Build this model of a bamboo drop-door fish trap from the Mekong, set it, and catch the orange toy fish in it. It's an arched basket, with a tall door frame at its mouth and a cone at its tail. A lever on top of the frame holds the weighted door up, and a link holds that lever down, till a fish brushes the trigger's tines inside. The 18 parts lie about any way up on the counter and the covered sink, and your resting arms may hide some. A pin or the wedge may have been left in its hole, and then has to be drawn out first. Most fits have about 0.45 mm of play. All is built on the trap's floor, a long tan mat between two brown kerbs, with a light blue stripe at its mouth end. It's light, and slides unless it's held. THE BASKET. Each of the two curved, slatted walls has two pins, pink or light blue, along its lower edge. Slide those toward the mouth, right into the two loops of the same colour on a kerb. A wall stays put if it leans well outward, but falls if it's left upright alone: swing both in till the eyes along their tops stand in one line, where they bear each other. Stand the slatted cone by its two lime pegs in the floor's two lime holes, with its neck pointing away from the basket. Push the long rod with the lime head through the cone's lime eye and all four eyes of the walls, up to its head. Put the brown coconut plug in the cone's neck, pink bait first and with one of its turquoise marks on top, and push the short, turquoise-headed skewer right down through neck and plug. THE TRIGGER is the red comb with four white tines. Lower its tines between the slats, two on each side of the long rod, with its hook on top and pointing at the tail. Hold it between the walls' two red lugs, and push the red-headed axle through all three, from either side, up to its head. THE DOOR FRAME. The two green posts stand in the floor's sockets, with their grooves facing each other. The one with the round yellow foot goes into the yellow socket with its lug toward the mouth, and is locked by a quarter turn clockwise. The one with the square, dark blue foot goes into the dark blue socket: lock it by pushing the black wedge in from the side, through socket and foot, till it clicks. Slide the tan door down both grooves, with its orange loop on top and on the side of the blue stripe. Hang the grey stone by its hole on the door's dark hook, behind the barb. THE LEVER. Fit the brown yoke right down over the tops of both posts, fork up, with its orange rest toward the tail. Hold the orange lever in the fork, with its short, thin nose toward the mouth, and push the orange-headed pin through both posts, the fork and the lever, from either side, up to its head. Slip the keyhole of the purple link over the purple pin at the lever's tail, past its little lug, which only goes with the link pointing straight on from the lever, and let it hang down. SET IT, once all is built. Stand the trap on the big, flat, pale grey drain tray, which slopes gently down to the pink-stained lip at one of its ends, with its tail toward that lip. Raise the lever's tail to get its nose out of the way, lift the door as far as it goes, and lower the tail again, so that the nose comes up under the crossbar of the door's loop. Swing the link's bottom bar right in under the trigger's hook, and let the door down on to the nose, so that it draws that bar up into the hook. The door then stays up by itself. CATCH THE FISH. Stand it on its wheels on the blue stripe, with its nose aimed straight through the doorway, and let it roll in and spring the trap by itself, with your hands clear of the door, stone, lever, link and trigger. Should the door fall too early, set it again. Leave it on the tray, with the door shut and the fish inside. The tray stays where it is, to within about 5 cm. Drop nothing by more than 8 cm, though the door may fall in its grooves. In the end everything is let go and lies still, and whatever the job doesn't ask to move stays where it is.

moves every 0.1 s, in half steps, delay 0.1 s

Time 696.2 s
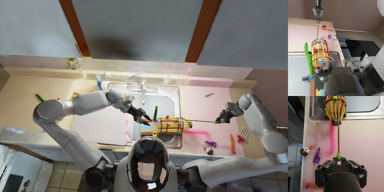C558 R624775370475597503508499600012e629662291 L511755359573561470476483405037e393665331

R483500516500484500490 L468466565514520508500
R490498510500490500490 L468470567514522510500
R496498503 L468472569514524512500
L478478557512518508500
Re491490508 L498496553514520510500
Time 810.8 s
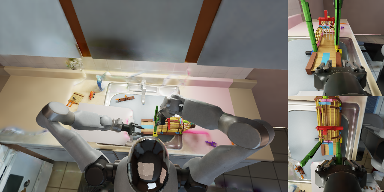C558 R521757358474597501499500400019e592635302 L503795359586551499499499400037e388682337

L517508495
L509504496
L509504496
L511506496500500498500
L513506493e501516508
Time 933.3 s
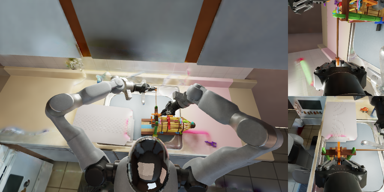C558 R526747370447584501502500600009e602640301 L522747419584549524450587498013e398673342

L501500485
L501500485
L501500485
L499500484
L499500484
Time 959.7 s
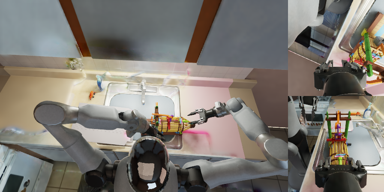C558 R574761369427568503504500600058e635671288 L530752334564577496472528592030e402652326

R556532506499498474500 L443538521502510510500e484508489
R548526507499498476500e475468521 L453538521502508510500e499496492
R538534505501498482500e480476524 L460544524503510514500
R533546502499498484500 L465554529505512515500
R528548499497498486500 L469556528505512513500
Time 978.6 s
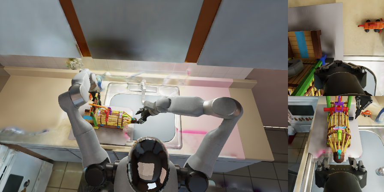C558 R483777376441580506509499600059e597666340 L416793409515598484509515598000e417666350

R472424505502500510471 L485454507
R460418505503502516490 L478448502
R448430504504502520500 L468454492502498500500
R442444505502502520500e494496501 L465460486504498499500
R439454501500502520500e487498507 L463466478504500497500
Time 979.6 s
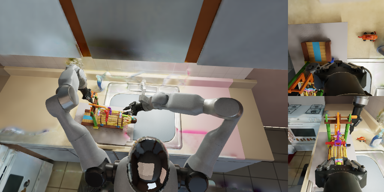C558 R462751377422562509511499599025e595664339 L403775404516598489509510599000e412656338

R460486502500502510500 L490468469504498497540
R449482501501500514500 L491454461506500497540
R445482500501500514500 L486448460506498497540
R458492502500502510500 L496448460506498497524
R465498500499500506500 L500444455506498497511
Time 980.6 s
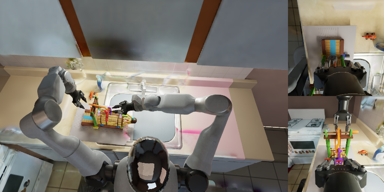C558 R446746378414550511512500599025e589670346 L401751387519598499506500600049e408639310

Re509516504 L517490483502500498500
Re511518506 L519492484
L521492484
L518496486
L512496490
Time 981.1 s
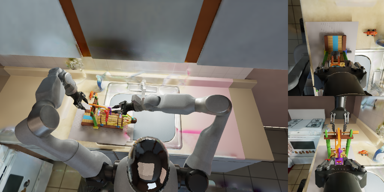C558 R445746378414550511512500599025e590672347 L406749383520598500506499600049e408636304

L511502494
L509506496502498500500
Re509516504 L511508496
Re509518504 L511508494
L509506494
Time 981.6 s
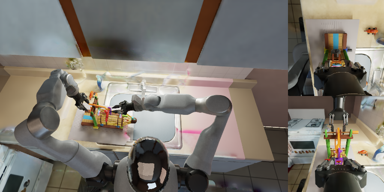C558 R446746378414550511512500599025e590673347 L408750382521598501506498600049e409635303

L505504495
hold
hold
hold
hold
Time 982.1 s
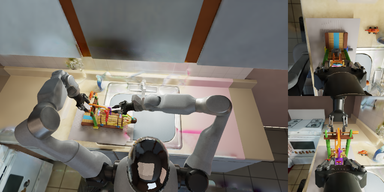C558 R446746378414550511512500599025e591674348 L409750381521598501506498600049e410635303

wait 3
R492506501 L502508500
R486508503 L504516501
R482510501 L506520499
R488504500 L504514497
R490504500 L504510497
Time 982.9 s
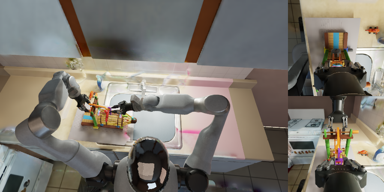C558 R444748379414550511513500599025e589675349 L410753382520598501506498600049e410635303

R488504500e496518511 L504512499
R485506499e494522513 L504516499
R485506499 L504516497
R488506500 L504514497
R492504500 L504508499
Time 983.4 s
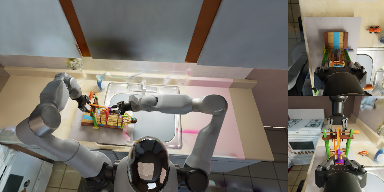C558 R441749379414550511513500599025e588678351 L410755382520598501506498600049e410636304

R496502499 L502504500
R498500498500500500475 L502502500500500502460
R498500498500500500475 L500502500500500502460
R498500498498498500485 L502500498500500500461
L500500500500500500467
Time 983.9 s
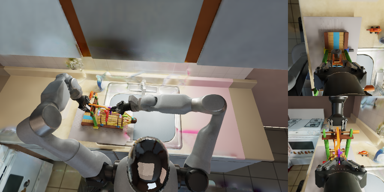C558 R441749379414550511513500599005e587678351 L411756381519598501506498600034e410636305

L500500500500500500467
L500500500500500500467
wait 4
R502490500502498500496
R506478501502496498495
R507464505501494496495
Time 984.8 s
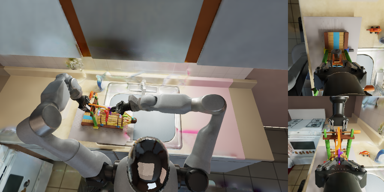C558 R441749378414550509511501599006e587678351 L411756381519598501505498600034e410636305

R508456511501496494495
R504454511501498494495
R500454508501500494495
R493456505503500493495 L502494500
R490456502503500493495e491480494 L502490500
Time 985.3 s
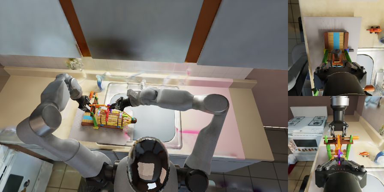C558 R442740379417555506508501600006e586671348 L411756381519598501506498600034e410636304

R488458502501500494495e487482494 L502482500
R484458503501500494495 L502476502
R483462505503500493495 L502474502
R482464503501500494495 L502474502
R487474505 L505472503
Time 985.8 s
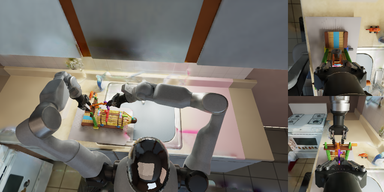C558 R438731379421561506508501600006e582666346 L411752381520598501506498600034e411635303

R491482504 L505468503
R498492502e490482492 L505466503
Re492482491 L505464503
L505462503
L505460503e523488492
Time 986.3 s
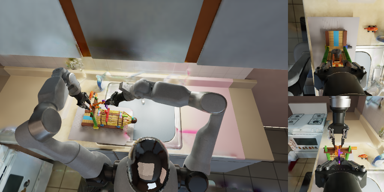C558 R437728380421561506508501600006e579663345 L412745381520598500506499600034e412633300

L503462504e525488493
L503464504
R502502500 L503472504
R502506500 L501478504
R508516500501500506495 L501488504
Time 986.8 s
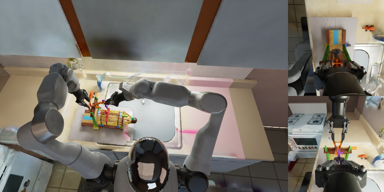C558 R437728380421561506508500600006e580663345 L413737381520598500506499600034e416631298

R514526499502500510495 L501494504
R520538498500500512495 L500496502
R518540497498500513495 L500496502
R516544497498500513495 L500496502
R512544498498500513495
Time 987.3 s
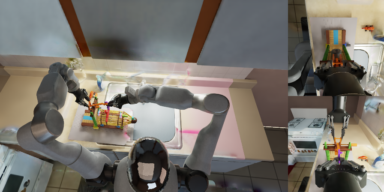C558 R440734380416553507508499600006e585669347 L413736381520598500506498600034e416631298

R509544496498500513495 Le511496504
R505540495500502512495 Le511496504
R503528495500502508495
R501524496499500506495e512536510
R500520502499500506495e510538512
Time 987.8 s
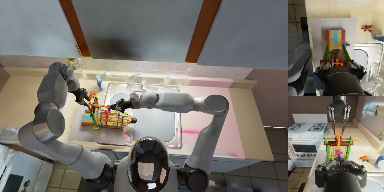C558 R441742379411545507508499600006e589678350 L413735381519598501506498600034e417630298

R500520500497500507495
R498516500499500506495
R500510502
R501510504500502502495
R501510504501502504495
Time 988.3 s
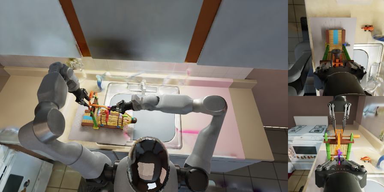C558 R440746379409541507508500600006e590684352 L413736381520598501506498600034e417631298

R500514500499500506495
R500516500
R500510502
R500504502e506514501
Re506512501
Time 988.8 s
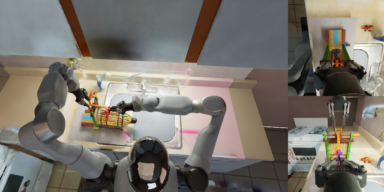C558 R440748379408538507508500600006e591686353 L413736381520598501506498600034e417630298

hold
hold
R503500504
hold
hold
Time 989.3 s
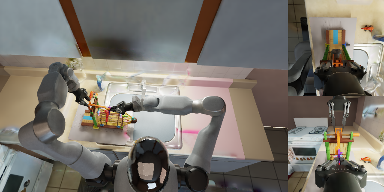C558 R440748380408538507508501600006e591688353 L413736381520598501506498600034e418630298

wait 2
R498498500501500508495
R496498499501500516495 L500502500
R497500496500500520495
R497500496500500522495 L500504500
R496500499501500524495
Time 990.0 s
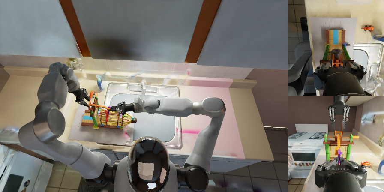C558 R439747380404527507508500600006e593694354 L413736381520598501505498600034e418630298

R496502499501500524495 L500504500
R496502501500500520495
R498500502499500515495 L500504500
R500498502500500508495 L498504500
R500496500 L498506500
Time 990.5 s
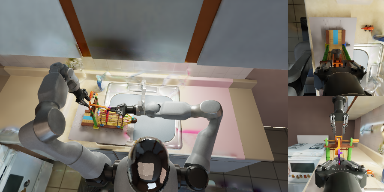C558 R439746379401510507507501600006e594704355 L413736381519598501506498600034e418631299

R500492500 L498506500
R500490500501500504495 L498506500
R500492500 L500506500
R500494500e494486501 L500506498
R500496500e494484501 L500504498
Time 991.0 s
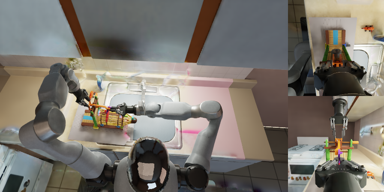C558 R439745380401508508508501600006e594704355 L413738381519598501506498600034e417631299

hold
R499500496
R499498496
R499498496
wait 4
L500500500500500500517
L500500500500500500517
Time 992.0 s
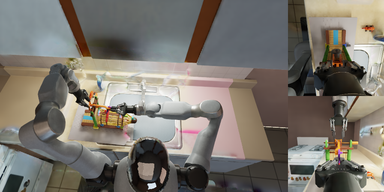C558 R439744379401508508508500600006e594703355 L413738381519598501506498600034e417631299

L500500500500500500515
L500500500500500500505
hold
hold
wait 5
R500500500500500500519
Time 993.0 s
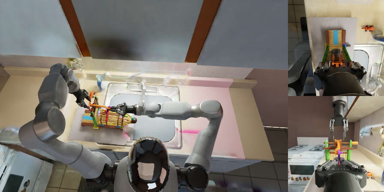C558 R439744379401507508508500600006e594703355 L413738381519598501506498600049e417631299

R500500500500500500519
R500500500500500500516
R500500500500500500505
hold
hold
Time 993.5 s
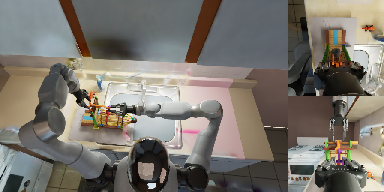C558 R439744379401507508508500600023e595702354 L413738381519598501506498600049e417631299

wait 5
R514498499 L496484501
R530498498 L494470501
R555498502499502496500 L487458505504496501500
R571498501499502492500 L483456505506494501500
R549496501 L486472503504494501500
R549500501500500492500e532462474 L486484503507492503500
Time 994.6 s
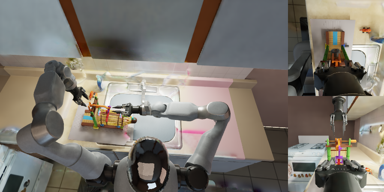C558 R449744379401511507508501600024e602699350 L411731381519598504503496600049e417630295

R562504496499500484500e538450464 L482488501509488502500
R574502504501502482500 L480486500511486504500
R573498498501502482500 L479496498513484504500e516490468
R575504498500502478500 L479502498513482504500
R577502498499502476500 L477508496513480504500
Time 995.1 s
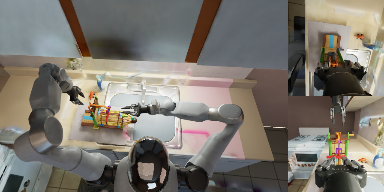C558 R464746377404526507507501600024e612689341 L406728383515598516492485599049e420628289

R547498501499502486500e520460466 L487506496509488502500
R547498501501502485500e518460464 L487506494509488502490
R562506496500502478500 L482506499511482504490
R577502500499502476500 L477506496513480504493e494502456
R549498501501502485500 L487506496509488502500e483506466
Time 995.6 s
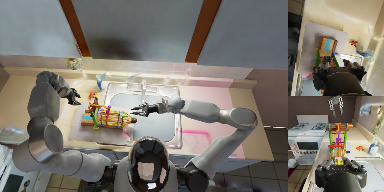C558 R479748376410543507508501600024e618679330 L400729383509596528478474594041e422627282

R547500501501502485500 L490510500508488500500
R562506496498502480500 L485512505513482502500
R567500501500502480500 L480514502513480502500
R565500502500502480500e508464458 L484526511510476498500
R565502500500502480500e504462458 L482540526509470494500e476508513
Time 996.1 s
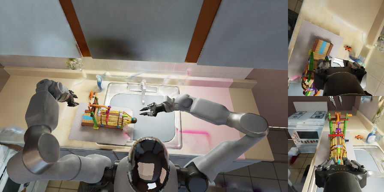C558 R494749375419558507509500600024e623673321 L396731385503592539465464586040e420628276

R541500502502502487500 L488554535504470489500e466512535
R515498503 L495560540501474485500
L496544533500480490500
L495542536500480490500
L494548544502476487500
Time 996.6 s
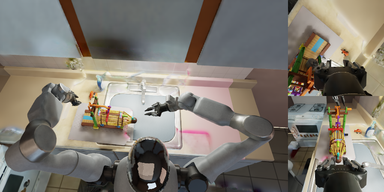C558 R500749375423563508510499600024e623669316 L393743394501590543442465574040e414630285

L493548536500480488500
L495546538500480488500
L492548546502476487500
L495546538500480488500
L493546540500478488500e483522552
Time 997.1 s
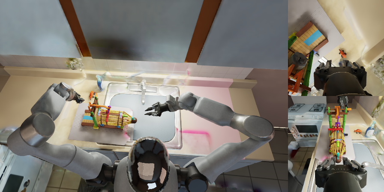C558 R500749375423563508510499600024e623669316 L392755404503590544425473560040e407636297

L492548546502474487500e484526556
L493546538500480490500
L493546538502480487500
L492548546502476487500
L495546536500480490500
